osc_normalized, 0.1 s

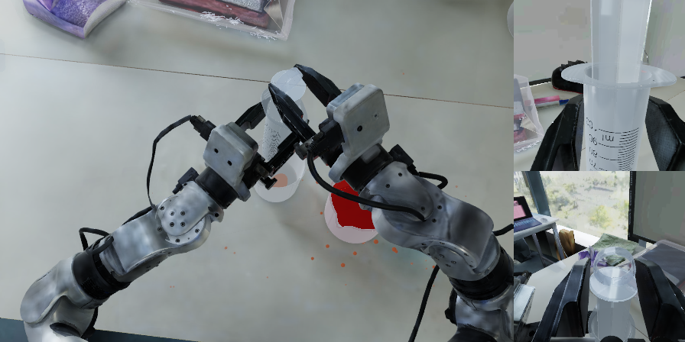R 363 -15 319, 74 67 -2, 67 -74 -7, 29. L 365 -16 226, 77 -63 6, -64 -77 0, 38. Camera 80 1 925, 29 2 -96, 6 -100 0

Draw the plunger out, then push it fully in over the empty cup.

[-0.003, 0.001, -0.047, 0.000, 0.000, 0.000, 1.00, 0.000, 0.001, -0.004, 0.000, 0.000, 0.000, 0.32]
